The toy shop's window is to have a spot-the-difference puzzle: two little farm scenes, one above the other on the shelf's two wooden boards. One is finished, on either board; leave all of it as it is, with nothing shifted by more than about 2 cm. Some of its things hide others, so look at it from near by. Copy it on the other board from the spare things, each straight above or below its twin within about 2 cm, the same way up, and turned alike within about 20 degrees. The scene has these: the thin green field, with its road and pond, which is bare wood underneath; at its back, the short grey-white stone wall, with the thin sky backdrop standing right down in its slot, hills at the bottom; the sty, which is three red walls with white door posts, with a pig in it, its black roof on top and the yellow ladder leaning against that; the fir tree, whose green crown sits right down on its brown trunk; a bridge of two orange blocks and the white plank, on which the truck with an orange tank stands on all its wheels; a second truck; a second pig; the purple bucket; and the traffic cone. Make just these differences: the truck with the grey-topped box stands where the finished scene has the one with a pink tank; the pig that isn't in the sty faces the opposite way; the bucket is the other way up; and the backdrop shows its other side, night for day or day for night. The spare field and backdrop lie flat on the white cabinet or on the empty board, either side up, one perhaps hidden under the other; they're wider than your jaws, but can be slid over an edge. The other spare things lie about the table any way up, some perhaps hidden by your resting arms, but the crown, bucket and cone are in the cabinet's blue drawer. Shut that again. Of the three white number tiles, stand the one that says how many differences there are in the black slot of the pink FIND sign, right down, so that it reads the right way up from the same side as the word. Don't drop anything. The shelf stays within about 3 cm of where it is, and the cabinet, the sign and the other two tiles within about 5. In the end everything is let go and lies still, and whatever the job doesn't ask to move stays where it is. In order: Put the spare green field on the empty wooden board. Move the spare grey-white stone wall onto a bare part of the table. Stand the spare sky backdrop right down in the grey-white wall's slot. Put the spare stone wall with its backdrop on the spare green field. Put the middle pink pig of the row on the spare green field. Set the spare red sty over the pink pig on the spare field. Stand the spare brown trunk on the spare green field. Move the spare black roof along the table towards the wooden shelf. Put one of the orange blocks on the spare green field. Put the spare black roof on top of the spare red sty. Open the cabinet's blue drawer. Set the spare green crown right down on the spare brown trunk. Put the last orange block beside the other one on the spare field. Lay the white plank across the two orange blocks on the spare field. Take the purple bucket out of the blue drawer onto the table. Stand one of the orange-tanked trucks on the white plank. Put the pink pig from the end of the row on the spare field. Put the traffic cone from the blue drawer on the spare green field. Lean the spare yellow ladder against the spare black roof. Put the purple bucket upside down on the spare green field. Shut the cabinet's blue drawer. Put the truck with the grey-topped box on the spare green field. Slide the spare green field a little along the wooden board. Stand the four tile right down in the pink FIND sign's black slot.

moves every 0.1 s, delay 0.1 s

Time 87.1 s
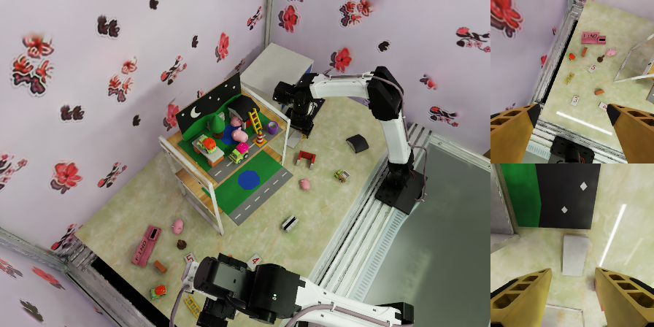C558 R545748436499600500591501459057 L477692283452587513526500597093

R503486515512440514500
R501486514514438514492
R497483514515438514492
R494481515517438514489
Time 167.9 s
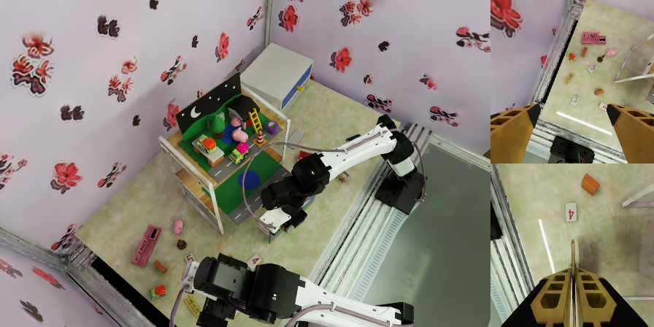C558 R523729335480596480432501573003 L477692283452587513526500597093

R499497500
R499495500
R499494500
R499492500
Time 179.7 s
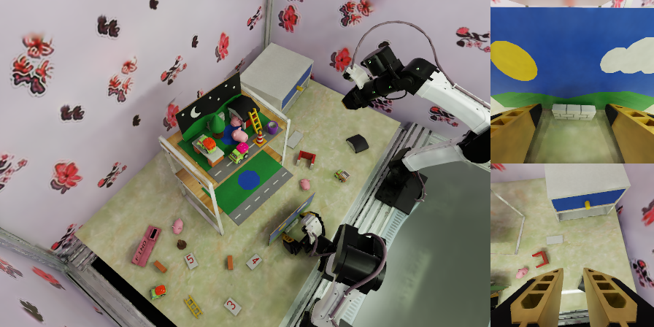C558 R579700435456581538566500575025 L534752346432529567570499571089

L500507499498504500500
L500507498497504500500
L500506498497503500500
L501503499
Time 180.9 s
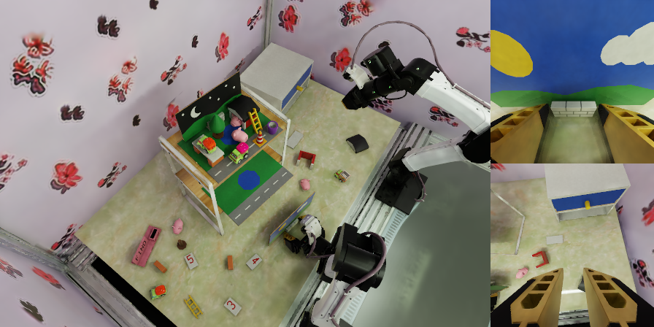C558 R580700435456581538566500575025 L535754345435531569573500569062

L500500500500500500492
L500500500500500500492
L500500500500500500492
L501495503498500501490
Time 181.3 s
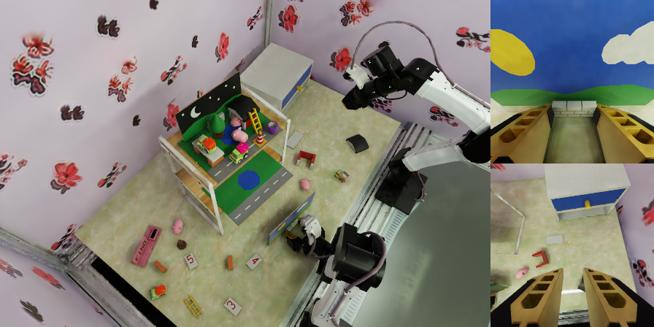C558 R580700435456581538566500575025 L535754345435530569573501568054

L502490506497500501490
L502480503497499502490
L503471501498499502490
L505463499
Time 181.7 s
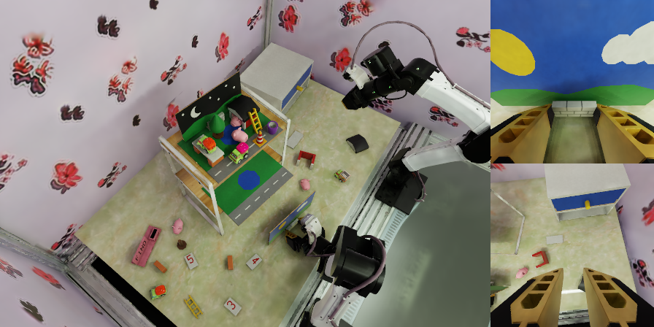C558 R580700435456581538566500575025 L534752345435532568573503568053

L507461498
L508459496
L509458494499497502490
L507455493499497503490
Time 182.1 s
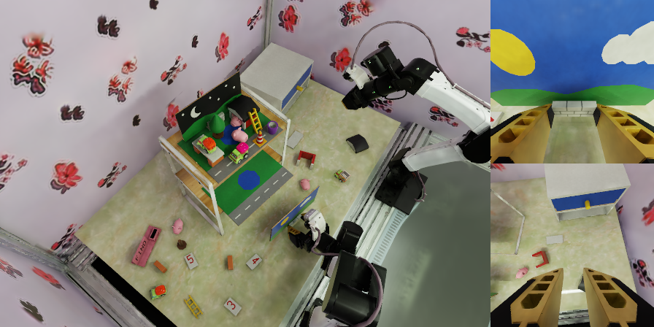C558 R580700435456581538566500575025 L536741345435533569574503568053

L505452492499497503490
L499448493499497503490
L496444497498498503490
L490438503500498502490
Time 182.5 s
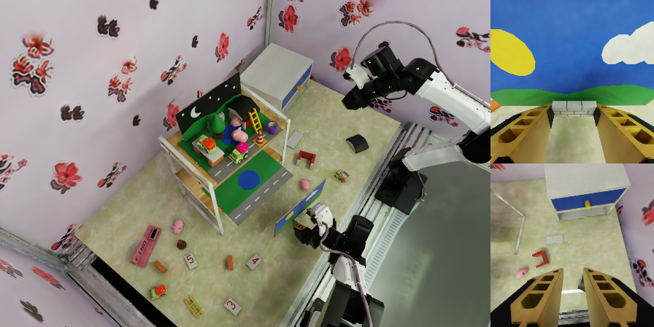C558 R580700435456581538566500575025 L538729344436533569574503567053

L486436507
L477435512503499501490
L474434516506501499490
L468441518508502499490
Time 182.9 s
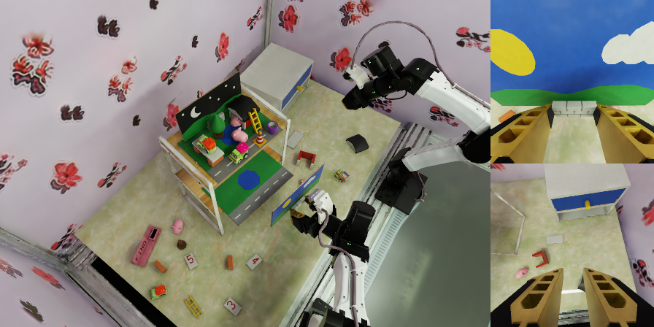C558 R580700435456582538566500575025 L532712347434532568572501570053

L465445520509504500490
L463476517505503501490
L464501516502503501490
L473512508500502501490
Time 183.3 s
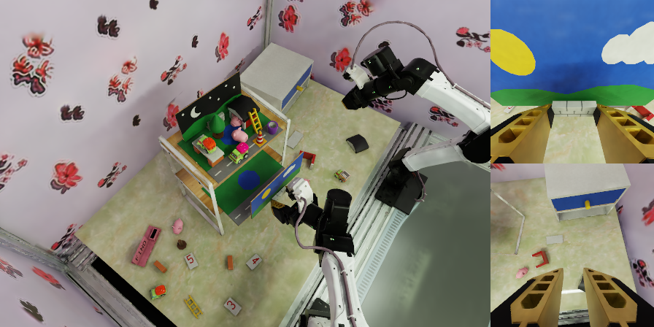C558 R580700435456582538566500575025 L518705350431532565569501573053

L481520501497501501490
L492498506503502500490
L497475514510502500490
L500470515511502500490
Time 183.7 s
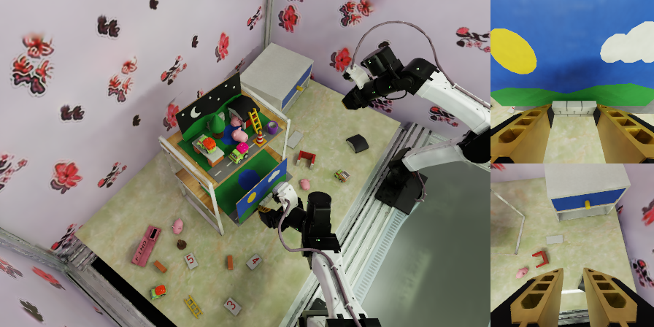C558 R580700435456582538566500575025 L510714349430537561568507573053

L502471514511502501490
L502471512511502501490
L501472511510501501490
L501473510510501500490
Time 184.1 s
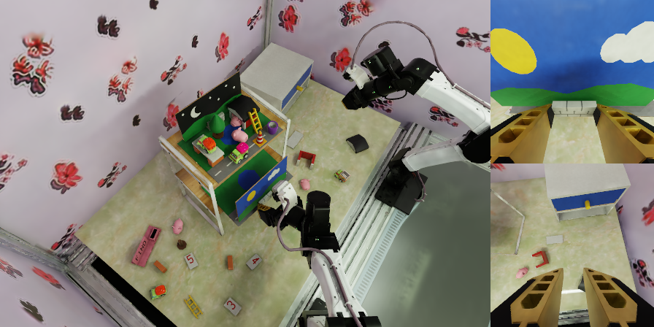C558 R580700435456582538566500575025 L510713351431536563569506572053

L501474510509501500490
L501476509508501500490
L501482506507501500490
L501489502504500500490
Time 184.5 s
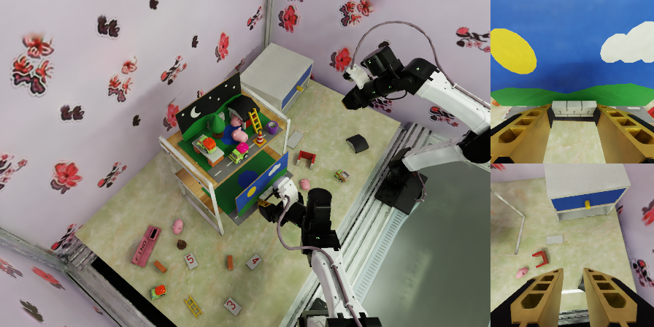C558 R580700435456582538566500575025 L511708353431532565569502572053

L501495500
L500496499
L500497499
L500497499
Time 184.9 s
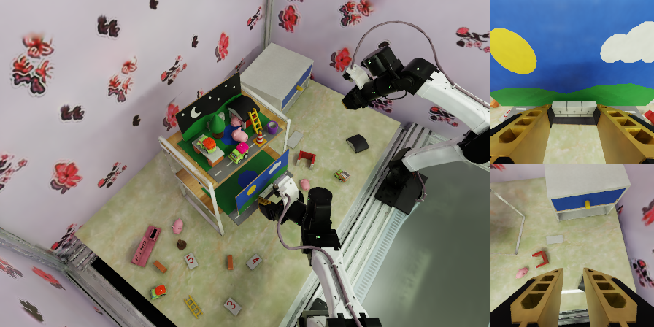C558 R580700435456582538566500575025 L511707353431531566569501572053

L500498499
hold
hold
hold
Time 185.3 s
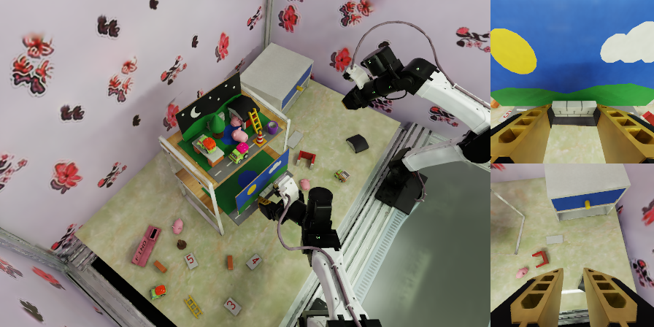C558 R580700435456582538566500575025 L511706353431531566569500572053

hold
L498500504501501500490
L496499509502502500490
L490501516502502501490
L485505522502502501490
L482511526500503501490
L481513526499503501490
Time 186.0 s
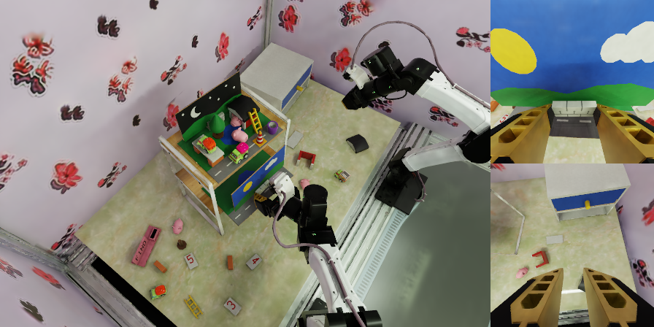C558 R580700435456582538566500575025 L507706357431529566569499572053

L482510524499503501490
L484507523
L486505522
L486505521
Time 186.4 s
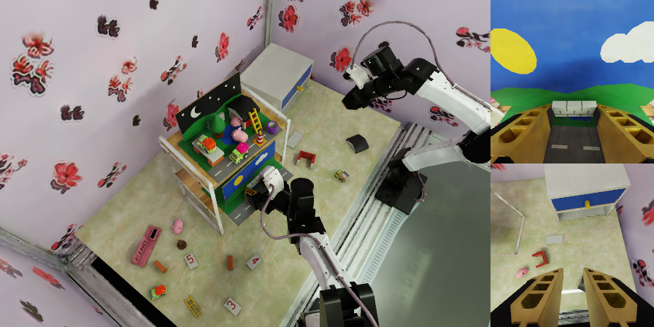C558 R580700435456582538566500575025 L501709362431530566569500572053

L486505520
L486505520
L486505520
L486506520
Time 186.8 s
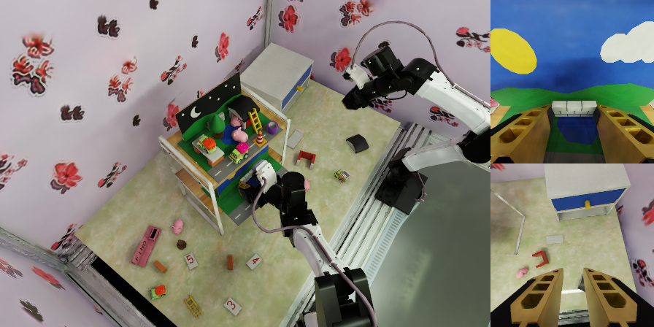C558 R580700435456582538566500575025 L496709367431530566569500572053

L486506519499502500490
L486507518
L487507517
L488509515
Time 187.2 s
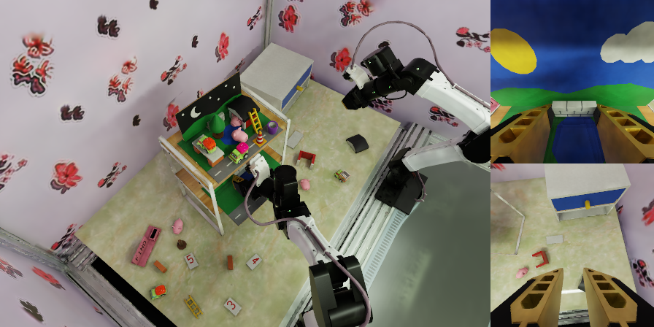C558 R580700435456582538566500575025 L492708372431529566569499572053

L490510514
L490510513
L492511512
L493512510
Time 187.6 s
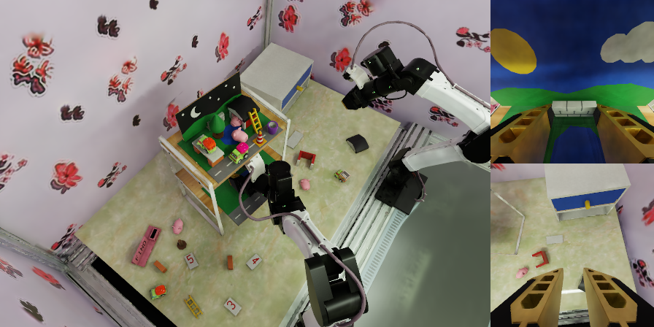C558 R580700435456582538566500575025 L489708375431530566569500572053

L495513508
L497512506
L498511505
L498510504
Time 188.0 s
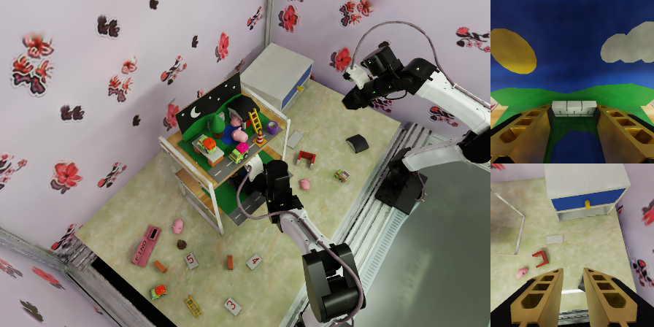C558 R580700435456582538566500575025 L488710376431530566569500572053

L498510504
L498511504
L498512504
L498512504
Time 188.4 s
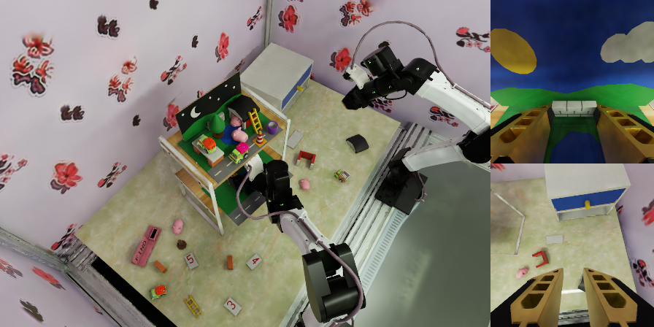C558 R580700435456582538566500575025 L488709376431529567569499572053

L498510503
L499506501
L500502500
hold
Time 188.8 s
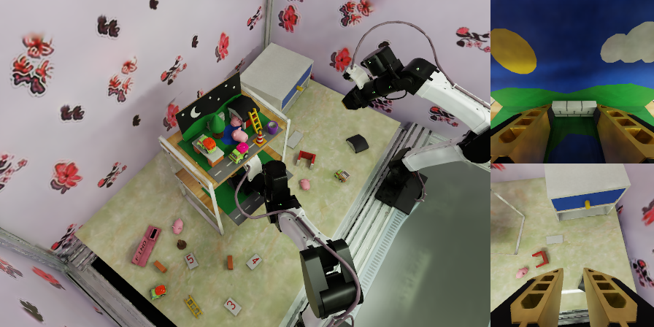C558 R580700435456582538566500575025 L487712377432530567570500571053

L500503499
L500503499
L500504498
L500504498
L500504498
L500504499
L500504498
L501504499
L501503499
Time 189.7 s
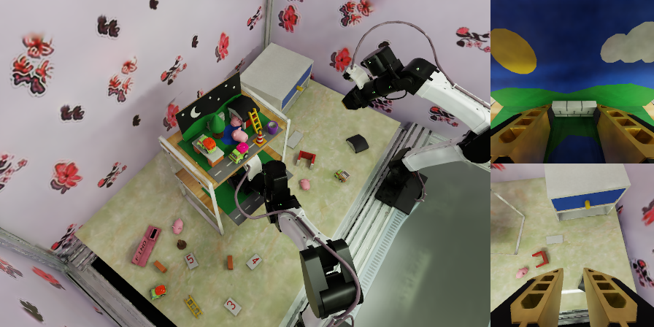C558 R580700435456582538566500575025 L487711378432529567571500571053

L500502499
L500502499
L500502499
hold
hold
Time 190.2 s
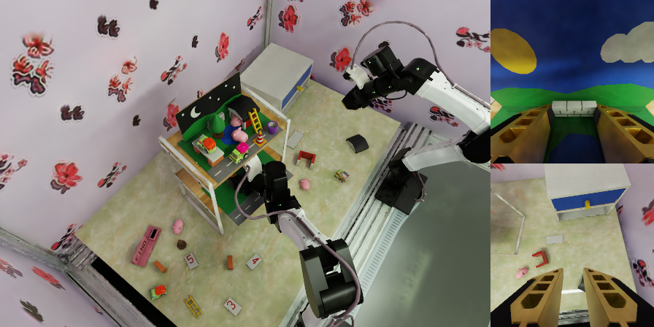C558 R580700435456582538566500575025 L487712377432530567570500571053

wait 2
L499500500
L499501500
L500502500
L500501500500500500522
L500501500500500500522
L500500500500500500515
hold
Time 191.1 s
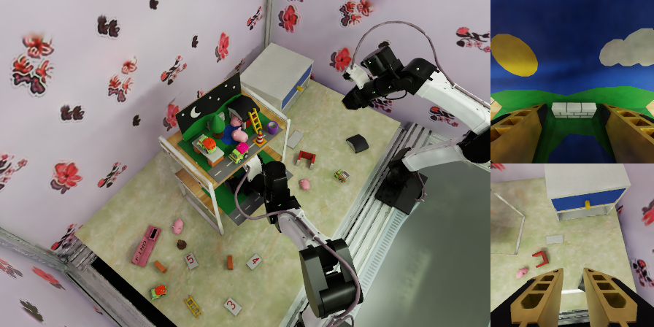C558 R580700435456582538566500575025 L487712377432530567570500571074

L500502500
L500502500
L500502500
L500502500
R502510490494506498500 L506500494498499499500
R505519479489512497500 L511498488498498498500
R503532462485518496500 L519497479498497498500
R500539451483523496500 L525493471499497498500
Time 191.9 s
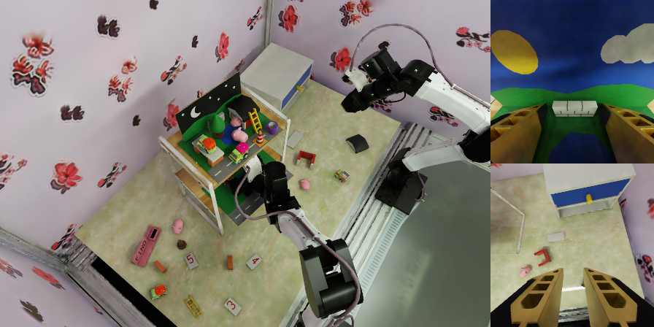C558 R579703431459584535569504572025 L487713376432531566570501571074

R498542444485526495509 L530490468499500499500
R498541445488530494509 L530492467497503499500
R492528446492532497513 L518495458494504498500
R484518448495534499509 L508497451491504497500
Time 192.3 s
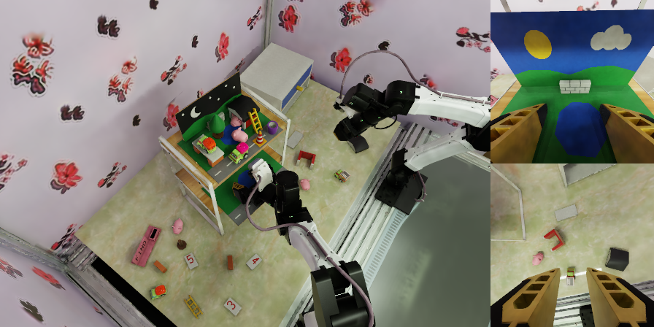C558 R576717410470592525578509562035 L495711367433532567571501570074

R478514446500534500513 L506497442490506495500
R473512445503533500508 L505498436490507494500
R468513444506531502513 L512506431489508493506
R466515445509529503509 L518514431489509493506
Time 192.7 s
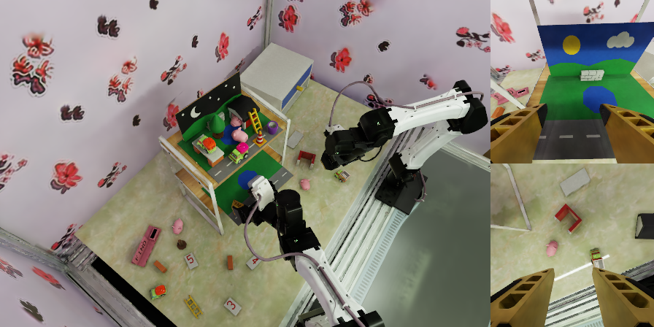C558 R567725387480594527590506544052 L495706349436536568573502569075

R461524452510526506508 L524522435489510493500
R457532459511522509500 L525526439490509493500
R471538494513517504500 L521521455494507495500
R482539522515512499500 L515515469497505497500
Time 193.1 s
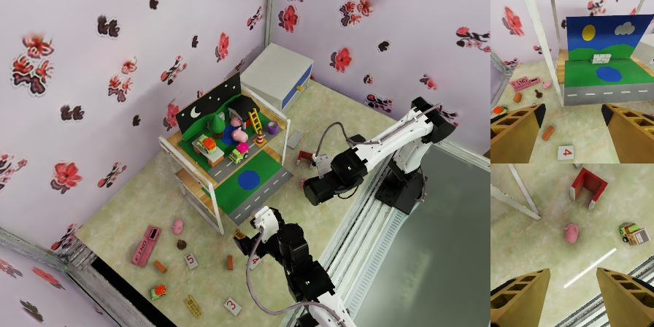C558 R555737369486592537596504526061 L499707329440540569576501565079

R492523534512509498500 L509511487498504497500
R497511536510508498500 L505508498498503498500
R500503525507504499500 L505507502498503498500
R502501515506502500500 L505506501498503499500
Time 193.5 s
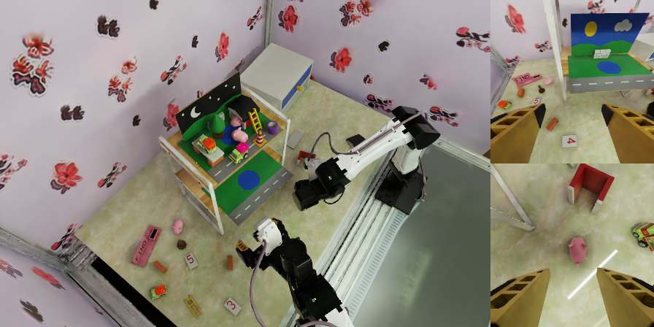C558 R551744375491589544599502517061 L500708324441540570577500564079

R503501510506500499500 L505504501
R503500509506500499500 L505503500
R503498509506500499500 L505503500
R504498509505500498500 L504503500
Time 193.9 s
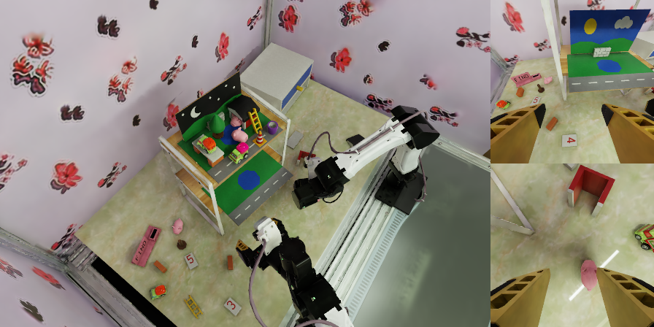C558 R551745376490589545599503516061 L500708324441540570577500564079

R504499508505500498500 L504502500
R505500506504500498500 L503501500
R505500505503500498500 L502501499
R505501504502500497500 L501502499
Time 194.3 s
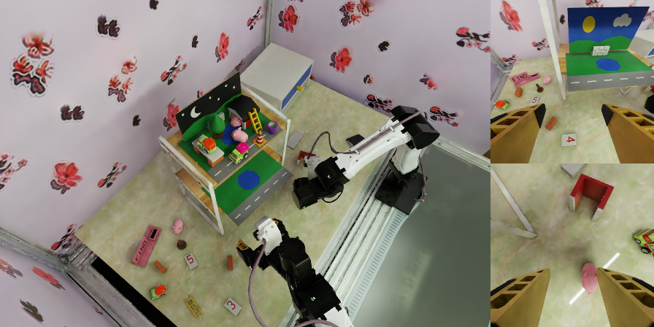C558 R551745378489587548599503516061 L501709324443541571578501563079

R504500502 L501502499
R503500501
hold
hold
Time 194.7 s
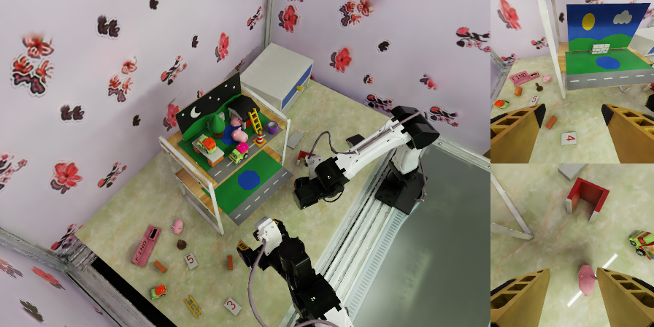C558 R552745378491587549599501516061 L501710324443542571578501562079

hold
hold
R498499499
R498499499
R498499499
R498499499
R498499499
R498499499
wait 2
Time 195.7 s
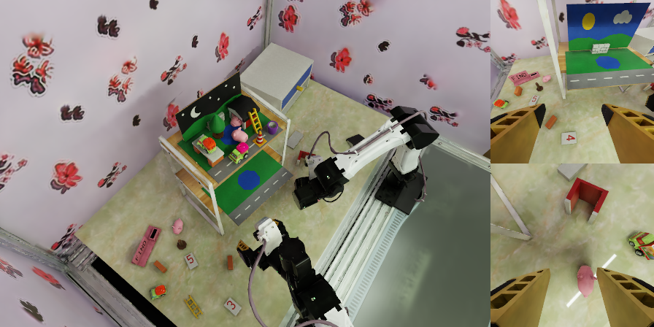C558 R552745379492587549599500516061 L501710324443542571578501562079

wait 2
R503500491491500500500
R505500483483500500500
R510504476475500499500
R513505471469500500500
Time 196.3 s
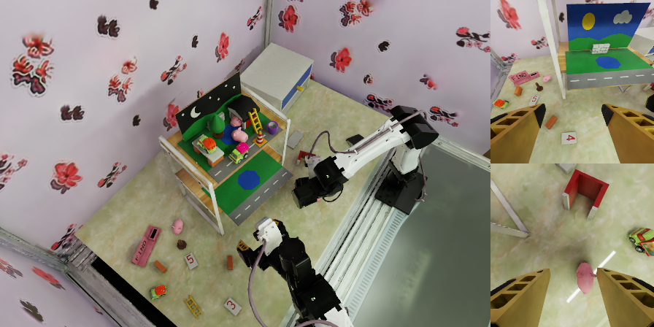C558 R553746377494590544599499515061 L501710324443542571578501562079

R511508475470500502500
R506511479474499504500
R503519486482499503500
R501526491488498502500
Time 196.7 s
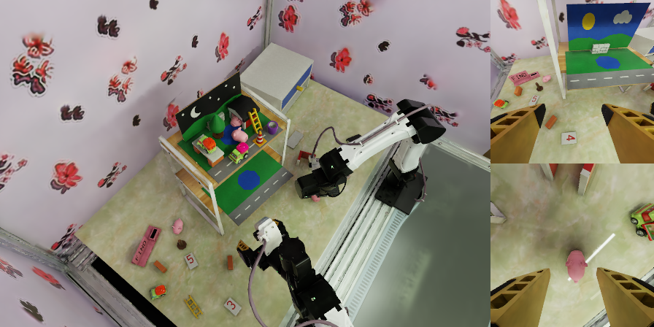C558 R558749374498597523599499511061 L501710324443542571578501562079

R500521494492498502500
R500517495495498501500
R499512496496498501500
R499509496498498501500
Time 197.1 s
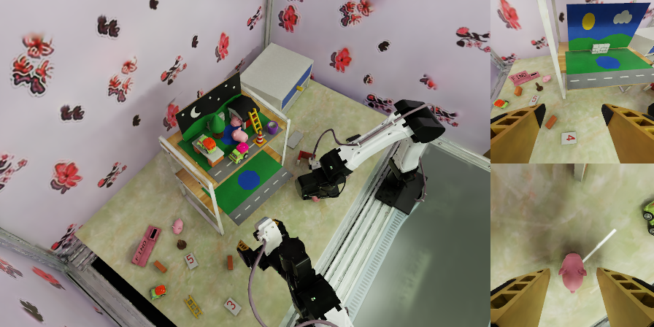C558 R559754374499598518599499511061 L501710324443542571578501562079

R500507496498498501500
R500506496498498501500
R500506496498498501500
R500506496498498501500
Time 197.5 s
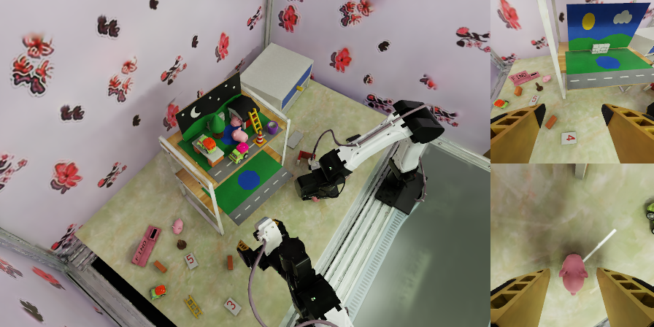C558 R558755374499598518599499511061 L501710324443542571578501562079

R500505497
R500503497
R500502497
R500501498
